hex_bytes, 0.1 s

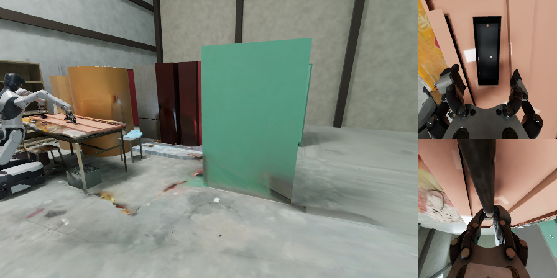R -2036 587 2946, 32 95 -4, 31 -7 95, 21. L -2973 515 3532, -34 90 27, 62 0 78, 101. Camera 657, 0 28 96, 100 0 0

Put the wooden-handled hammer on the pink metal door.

85B8937E97F780D825FF1800800800800800800287
